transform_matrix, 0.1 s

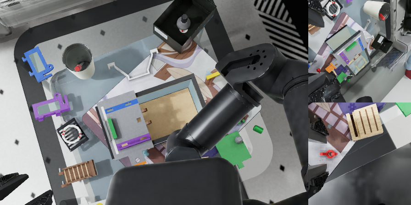R 110 -29 39, 0 0 -100, -89 45 0, 40. L 225 257 265, 34 -78 -52, -63 -60 49, 82. Camera 130 16 1174, 20 -7 -98, -33 -94 0
right matrix: -0.449 -0.894 0.003 0.110 -0.894 0.449 0.001 -0.029 -0.002 -0.002 -1.000 0.039; gripper: 0.040
left matrix: 0.700 -0.626 0.343 0.225 -0.157 -0.604 -0.781 0.257 0.696 0.493 -0.521 0.265; gripper: 0.082

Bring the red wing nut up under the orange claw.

right matrix: -0.451 -0.892 0.000 0.110 -0.892 0.451 -0.003 -0.030 0.002 -0.001 -1.000 0.024; gripper: 0.039
